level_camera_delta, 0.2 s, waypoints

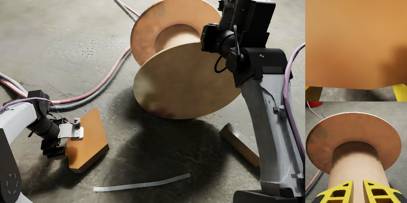R 191 317 475, -8 37 92, 99 10 4, 11. L -278 692 283, 21 98 2, 18 -2 -98, 80. Camera 745, 6 81 58, 100 -7 0

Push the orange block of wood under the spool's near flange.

R563570494478513516499 L568496511507497472500
